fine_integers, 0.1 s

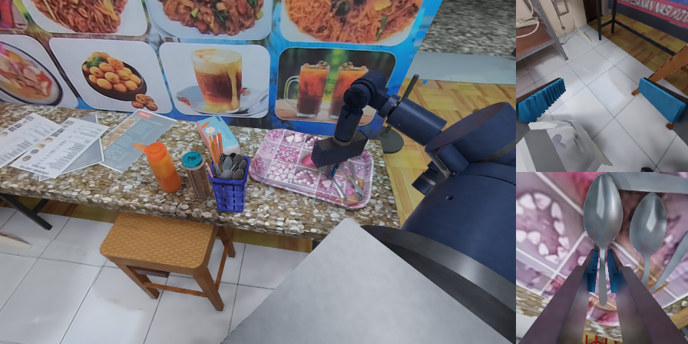R 370 -603 26, 1 -1 -100, -37 -93 0, 12. L 580 421 -158, 75 1 -66, -1 -100 -3, 91. Base. Head -42 50. Camera 133 -55 682, 48 -43 -76, -67 -74 -1
36994,-60346,2558,30803,-5986,118,1178,57953,42070,-15785,-28480,368,-12823,9144,0,0,0,-7341,8726

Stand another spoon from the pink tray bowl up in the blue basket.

36985,-60177,2515,30842,-5736,117,0,57955,42066,-15788,-28477,376,-12823,9146,-4,-1,1,-7342,8727
